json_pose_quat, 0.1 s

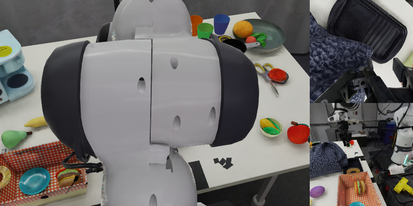R 422 -80 213, -5 17 -98, -55 82 17, 38. Camera -175 33 965, 64 -17 -75, -25 -97 0
{"arm": {"position": [0.422, -0.080, 0.213], "rotation": [0.000, 0.290, -0.953, -0.089], "gripper": 0.038}}

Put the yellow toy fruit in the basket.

{"arm": {"position": [0.418, -0.134, 0.216], "rotation": [0.011, 0.309, -0.947, -0.081]}}
